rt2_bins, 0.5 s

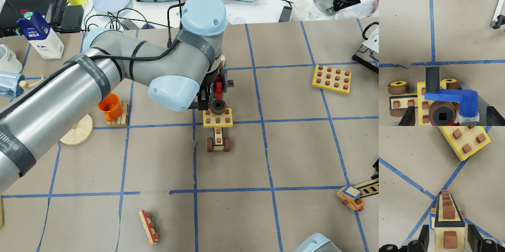R 293 -491 149, -1 1 -100, -81 -58 0, 50. L 557 -35 203, 13 0 -99, 99 -3 13, 84. Camera 177 -20 802, 42 4 -91, -2 -100 -5

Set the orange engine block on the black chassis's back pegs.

0 128 128 124 128 128 128 110 128 128 128 128 128 128 10
